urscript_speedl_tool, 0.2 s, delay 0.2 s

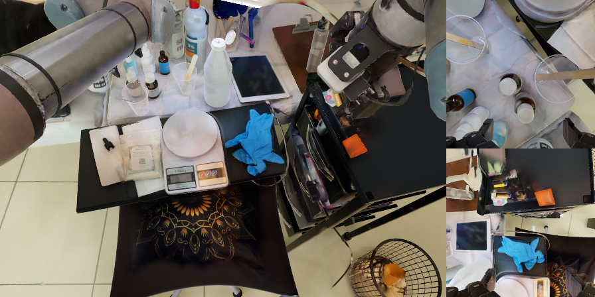R 205 392 347, -7 97 25, 15 25 -96, 87. L -239 630 615, -5 100 3, -54 0 -84, 87. Camera 752, 4 87 49, 100 -4 0

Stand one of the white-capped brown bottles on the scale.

speedl(in_tool([0.000, 0.000, 0.000, 0.00, 0.00, 0.00]), a=5) # right
rq_move(0) # right
speedl(in_tool([0.002, -0.003, 0.036, -0.02, 0.01, 0.00]), a=5) # left
rq_move(120) # left
